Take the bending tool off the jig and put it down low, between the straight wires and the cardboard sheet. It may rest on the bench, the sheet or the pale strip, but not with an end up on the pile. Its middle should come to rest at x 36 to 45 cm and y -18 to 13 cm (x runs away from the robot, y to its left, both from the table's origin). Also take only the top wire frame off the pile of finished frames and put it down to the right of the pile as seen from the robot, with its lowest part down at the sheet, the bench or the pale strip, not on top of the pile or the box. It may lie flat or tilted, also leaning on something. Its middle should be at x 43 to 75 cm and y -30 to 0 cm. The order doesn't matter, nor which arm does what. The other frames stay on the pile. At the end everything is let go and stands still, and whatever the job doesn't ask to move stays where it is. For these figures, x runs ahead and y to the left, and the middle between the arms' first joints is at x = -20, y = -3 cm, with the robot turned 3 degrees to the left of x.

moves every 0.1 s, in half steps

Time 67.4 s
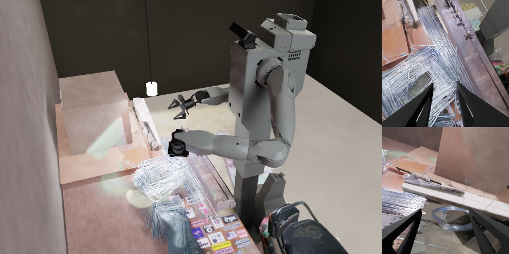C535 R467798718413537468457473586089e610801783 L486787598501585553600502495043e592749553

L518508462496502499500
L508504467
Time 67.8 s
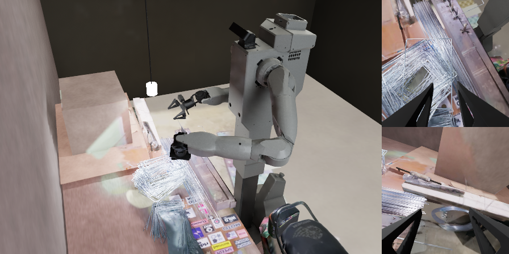C535 R467798718413537468457473586089e610801783 L487787594501586551600503493043e594747552

L513516483500502500500e512478490
L511508476
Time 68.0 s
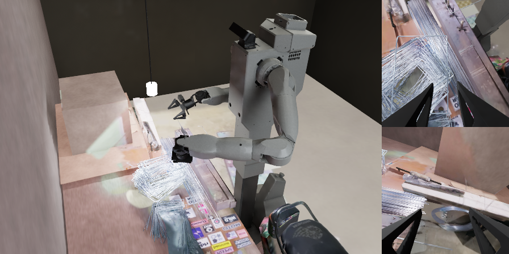C535 R467798718413537468457473586089e610801783 L490791593503585552600502491043e596745550

L500496477
L502500482
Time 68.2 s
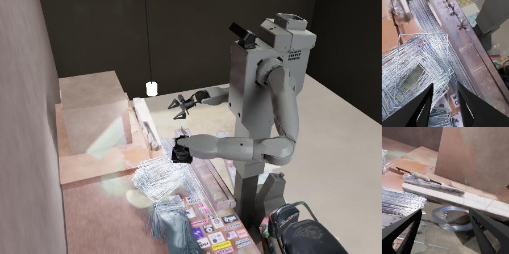C535 R467798718413537468457473586089e610801783 L490790591502586552600503491043e596744550

L505508485500502500500
L506508489e505482493
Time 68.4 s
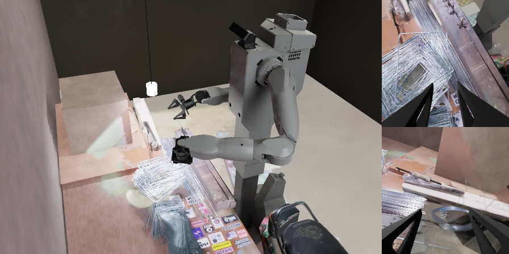C535 R467798718413537468457473586089e610801783 L490791590503585552599503490043e597744550

L503504492e503482492
L499494491
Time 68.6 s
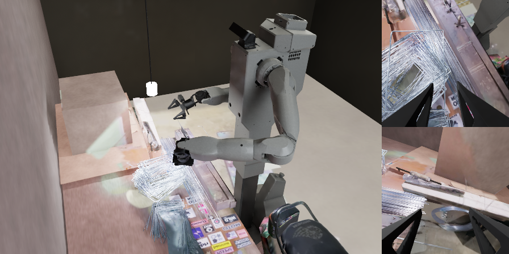C535 R467798718413537468457473586089e610801783 L491793590504585552599501490043e597743549

L495488492
L498496495
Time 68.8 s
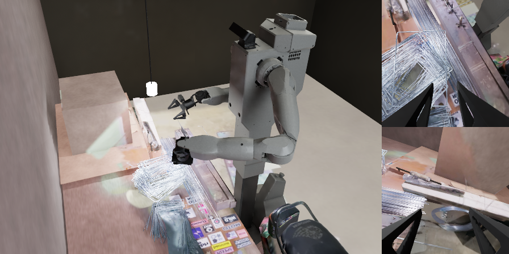C535 R467798718413537468457473586089e610801783 L490791590503585552599503490043e597742549

hold
hold
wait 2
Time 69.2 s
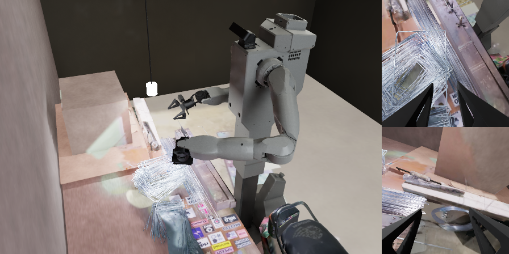C535 R467798718413537468457473586089e610801783 L491791590503586552599503490043e597742549

L500520494501498504488
L502536490501498509488
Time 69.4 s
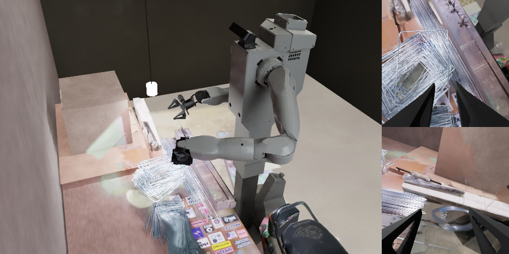C535 R467798718413537468457473586089e610801783 L489792589499585552599507491034e597742549

L508538490501498504494
L512540491499498502500
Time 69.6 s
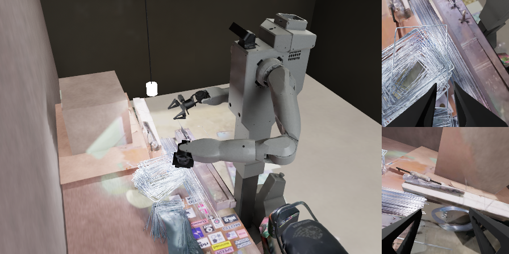C535 R467798718413537468457473586089e610801783 L490795588498585553599508491031e599743549

L504532495
L503528497501500503500
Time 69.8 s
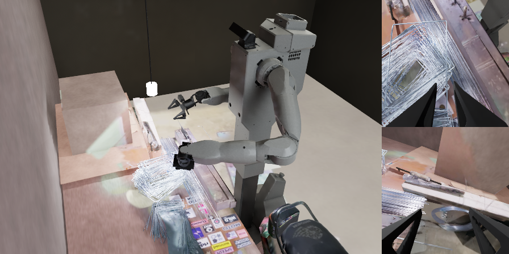C535 R467798718413537468457473586089e610801783 L490798588497585553599509492031e600743549

L501522496
L503520497
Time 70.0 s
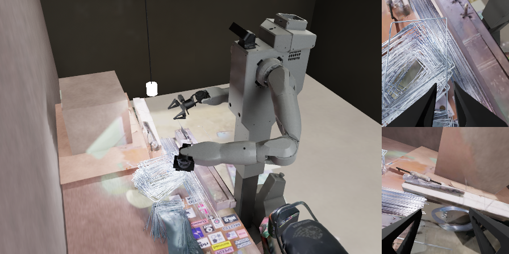C535 R467798718413537468457473586089e610801783 L490799588496585553599510492031e600744549

L503518499
L502518501
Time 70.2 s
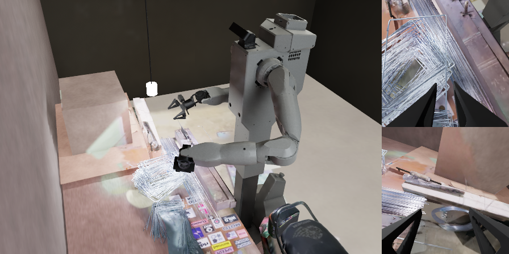C535 R467798718413537468457473586089e610801783 L490801587495585553599510492031e600744549

L504522501
L504520501
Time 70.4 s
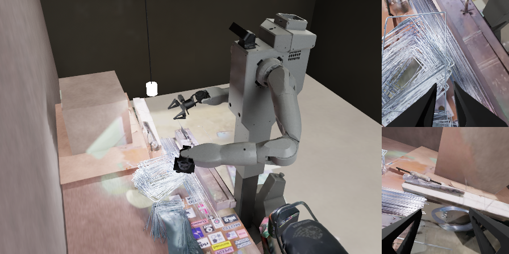C535 R467798718413537468457473586089e610801783 L491802587495585553599510492031e601745549

L502512501
L502506501
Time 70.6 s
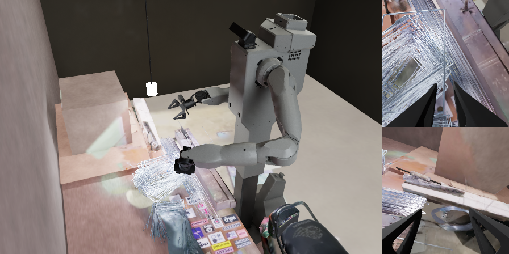C535 R467798718413537468457473586089e610801783 L491803587496585553599510492031e601745549

L499504502
L499504502
L499504502
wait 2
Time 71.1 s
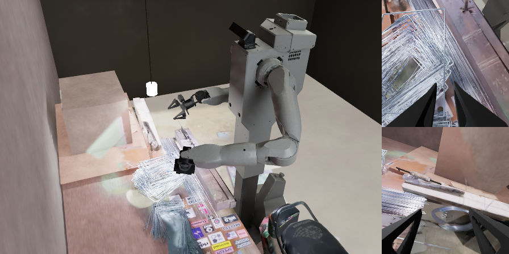C535 R467798718413537468457473586089e610801783 L491804587496585553599510492031e601745550

hold
hold
hold
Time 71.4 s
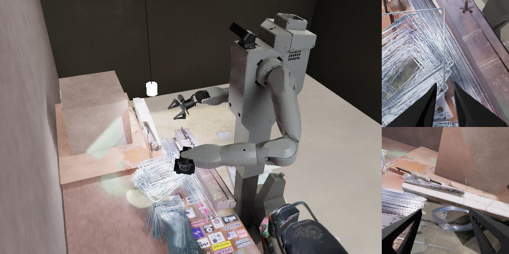C535 R467798718413537468457473586089e610801783 L491804587496585553599510492031e601745550

L501500498500500500470
L500500500500500500470
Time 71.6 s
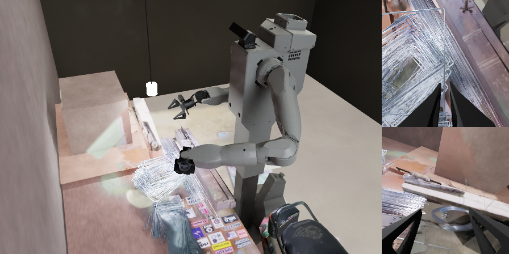C535 R467798718413537468457473586089e610801783 L491804587496585553599510492016e601745550

L500500500500500500485
hold
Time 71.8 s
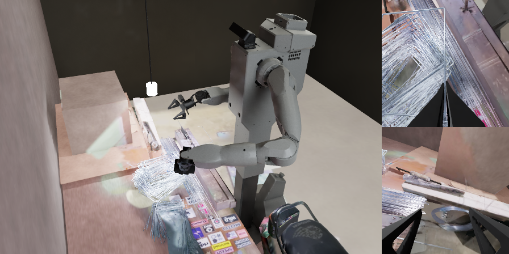C535 R467798718413537468457473586089e610801783 L491804587496585553599509492004e601745550

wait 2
L502482501
L500464500
L499442497
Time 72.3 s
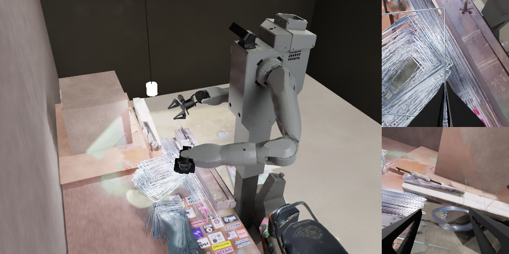C535 R467798718413537468457473586089e610801783 L491802587497585553599508492004e601744549

L496424501
L495444496
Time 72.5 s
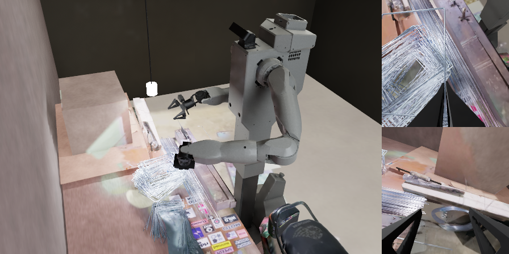C535 R467798718413537468457473586089e610801783 L491795587496585553599509492004e600743549

L498474495
L501496498
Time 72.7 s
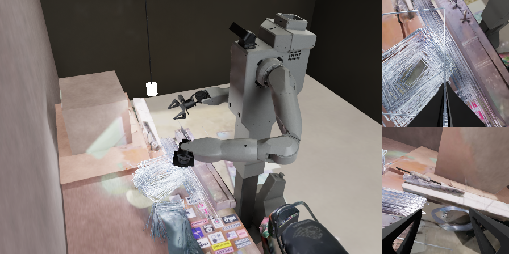C535 R467798718413537468457473586089e610801783 L490792587495585552599511492004e600742548

L504502499
hold
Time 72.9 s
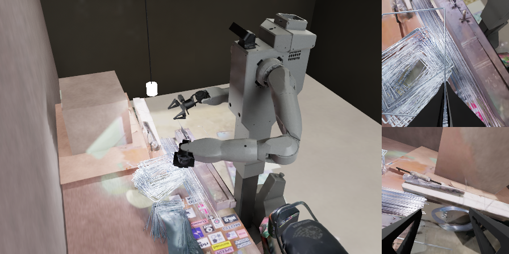C535 R467798718413537468457473586089e610801783 L490793587496585553599510492004e601742548

hold
hold
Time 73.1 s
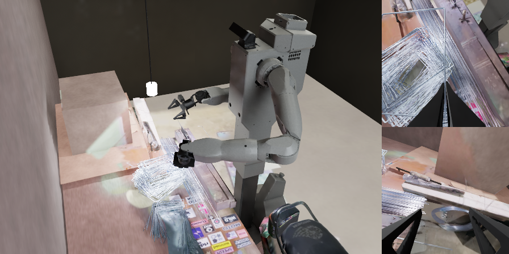C535 R467798718413537468457473586089e610801783 L491793587496585553599510492004e601742548

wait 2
L476488514500494500497
L451478529498490499497
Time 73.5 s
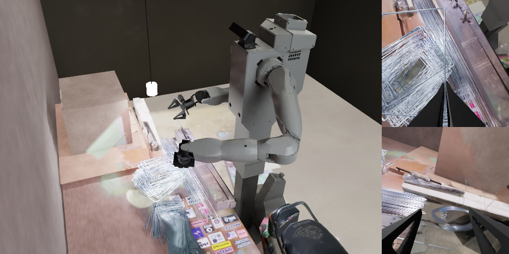C535 R467798718413537468457473586089e610801783 L489793587495585552600508496004e600742549

L457478525499494502497
L446482536499496502497
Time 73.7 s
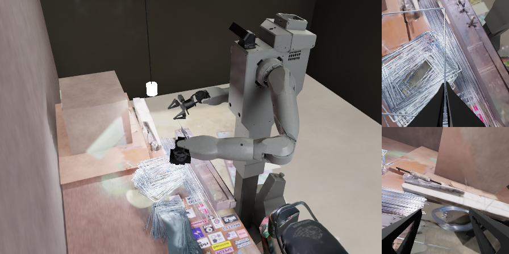C535 R467798718413537468457473586089e610801783 L485790591494585552600508498004e595743550

L439494537498492499497
L438496537498492499497
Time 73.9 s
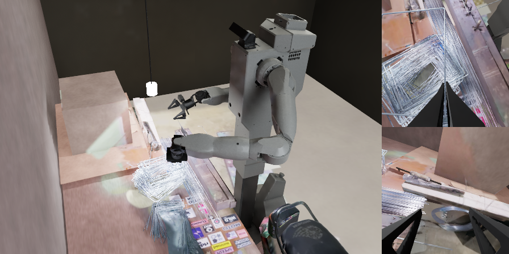C535 R467798718413537468457473586089e610801783 L480790593493586551600507502004e591744551

L435496542499492502497
L433498544500490500497
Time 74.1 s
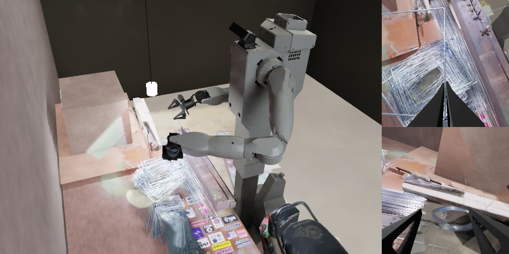C535 R467798718413537468457473586089e610801783 L474790597492586551600506505004e585746553

L437500539500490500497
L434498540497492501497
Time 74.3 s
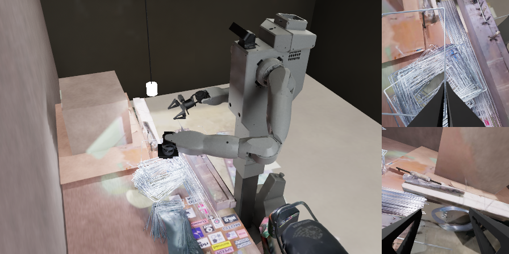C535 R467798718413537468457473586089e610801783 L468791601491586551599506509004e580747556

L432498541497492501497
L434496540499492502497
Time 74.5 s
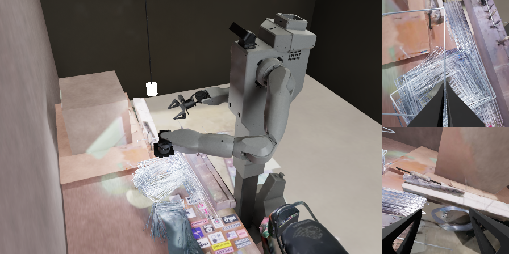C535 R467798718413537468457473586089e610801783 L462791604489586550599505512004e575748558

L434496542500490500497
L434498542498490499497
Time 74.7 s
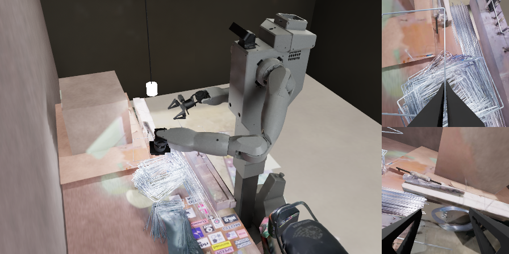C535 R467798718413537468457473586089e610801783 L458791607488586550599505515004e571749560

L435498538497492501497
L435496542497492501497
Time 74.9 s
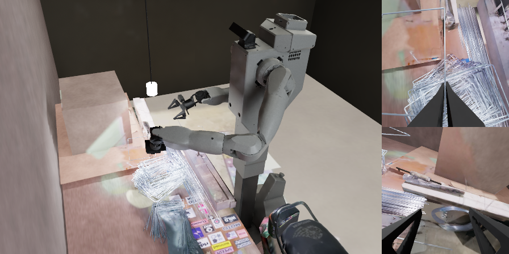C535 R467798718413537468457473586089e610801783 L451791612487586549598504519004e564750565

L432496541498490499497
L435496538498490499497
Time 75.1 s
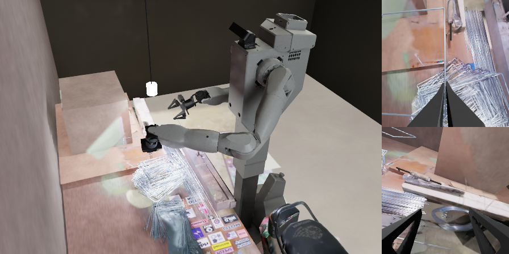C535 R467798718413537468457473586089e610801783 L444791615486587548597503523004e559750568

L435496542499492502497
L433498544497492501497
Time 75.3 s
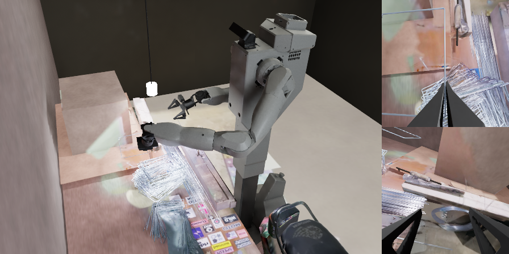C535 R467798718413537468457473586089e610801783 L439792618484587547596503527004e554750572

L437500539498490499497
L438504541498490499497
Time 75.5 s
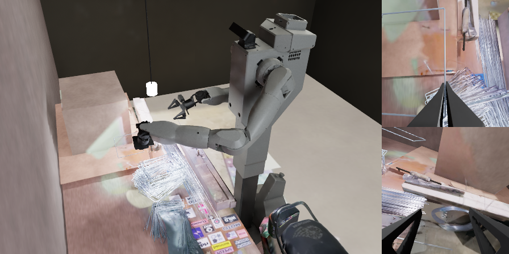C535 R467798718413537468457473586089e610801783 L434792621484587546596502529004e550750576

L435512542498490499497
L439514537497492501497
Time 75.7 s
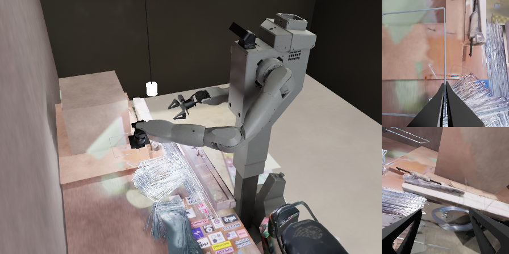C535 R467798718413537468457473586089e610801783 L427794625482587545594502534004e544750581

L448528538
L452542533500498500497
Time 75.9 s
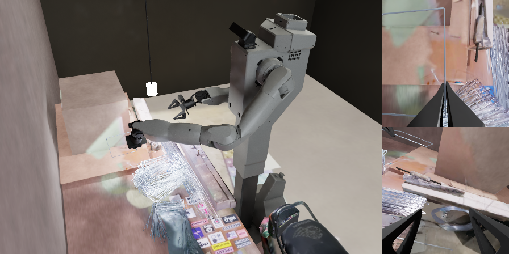C535 R467798718413537468457473586089e610801783 L423796628481587545594502535004e541751585

L456546528498496499497
L470554523
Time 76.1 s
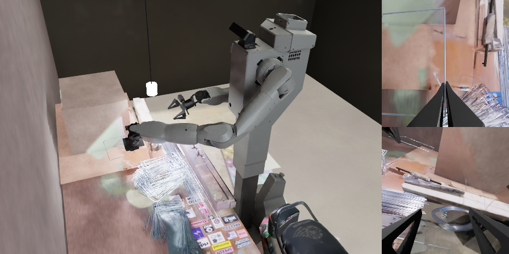C535 R467798718413537468457473586089e610801783 L419801629481587545593501537004e537752590

L479560518
L484560513
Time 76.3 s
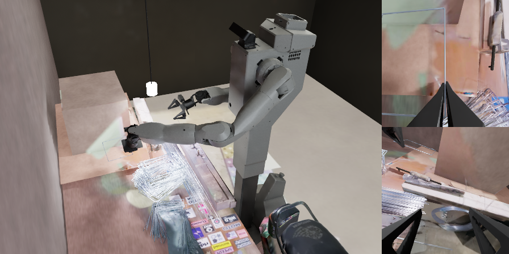C535 R467798718413537468457473586089e610801783 L416807631480587545593502537004e535753595

L493544508
L500538506
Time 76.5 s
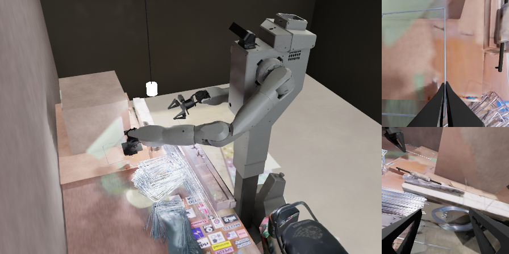C535 R467798718413537468457473586089e610801783 L416812632481588545593501537004e534754597

L497534501
L497532503
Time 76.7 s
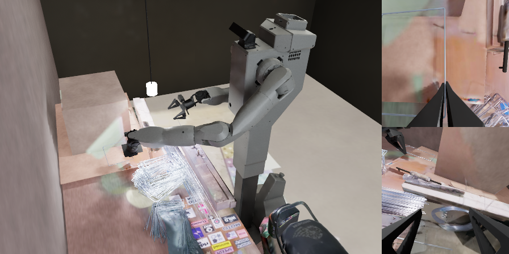C535 R467798718413537468457473586089e610801783 L416814632481587545593502537004e534755598

L499528504
L501526504
